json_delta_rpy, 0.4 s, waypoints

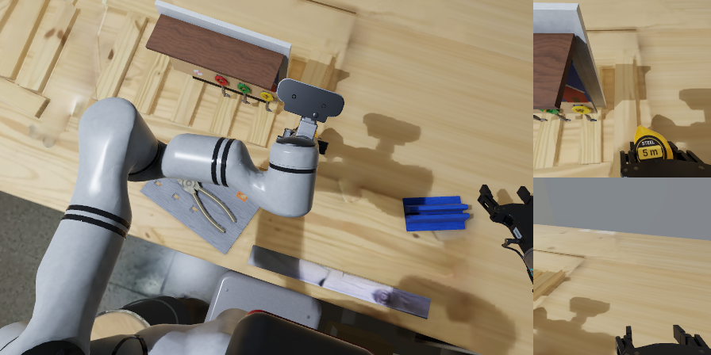R 422 -333 159, 79 19 -58, 26 -96 4, 64. L 427 50 115, 47 -1 -88, -2 -100 0, 49. Camera 173 51 794, 21 7 -97, 32 -95 0

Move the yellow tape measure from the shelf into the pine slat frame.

{"left": {"position": {"x": 3.2, "y": -41.1, "z": -40.0}, "rotation": {"roll": -0.1, "pitch": -1.3, "yaw": -5.7}, "grip": 0.46}}
